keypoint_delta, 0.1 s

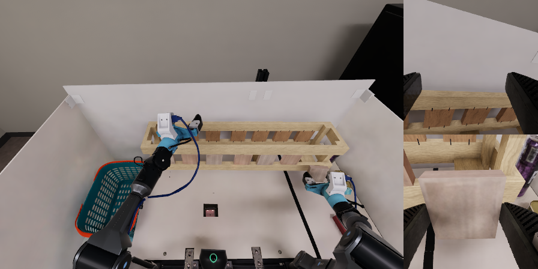R 525 724 393, 15 42 90, 99 -7 -13, 77. L -73 471 517, 29 10 95, 93 -27 -25, 94. Camera 1009, -1 74 67, 100 2 0

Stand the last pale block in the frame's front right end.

R515488507521471504442488519 L500500500504499499496502501
